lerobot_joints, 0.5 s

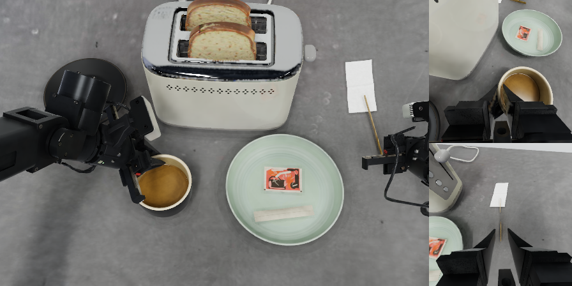R joints 1 72 27 0 -3 -4, 324 -283 69, 69 8 -72, 12 -99 1, 24. L joints -21 92 47 -18 27 43, 293 111 54, 20 -56 -80, -93 -36 2, 10. Camera -4 1 703, 45 2 -89, 2 -100 -1
{"right_j1.pos": 0.7, "right_j2.pos": 72.0, "right_j3.pos": 27.2, "right_j4.pos": 0.2, "right_j5.pos": -3.2, "right_j6.pos": -4.2, "right_grip.pos": 27, "left_j1.pos": -20.8, "left_j2.pos": 92.0, "left_j3.pos": 47.1, "left_j4.pos": -18.3, "left_j5.pos": 27.0, "left_j6.pos": 43.0, "left_grip.pos": 12}

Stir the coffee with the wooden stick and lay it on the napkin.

{"right_j1.pos": 0.6, "right_j2.pos": 63.8, "right_j3.pos": 33.0, "right_j4.pos": -15.4, "right_j5.pos": -3.3, "right_j6.pos": -4.3, "right_grip.pos": 28, "left_j1.pos": -15.0, "left_j2.pos": 89.7, "left_j3.pos": 54.3, "left_j4.pos": -29.9, "left_j5.pos": 30.2, "left_j6.pos": 48.9, "left_grip.pos": 0}
